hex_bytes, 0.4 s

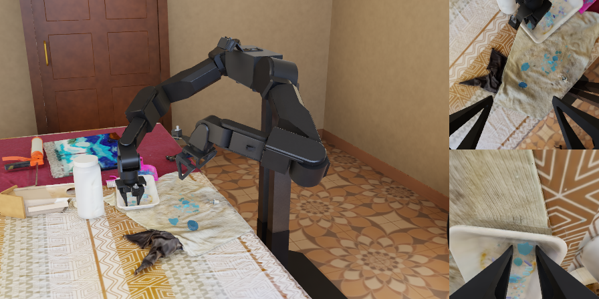R -333 787 1583, 1 100 0, -93 0 -36, 37. L -108 592 1429, -35 92 19, 47 0 88, 99. Base. Camera 805, 0 34 94, 100 0 0

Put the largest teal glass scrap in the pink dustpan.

8037FC7F28018017F7AA780080080080080080002B8008007FD
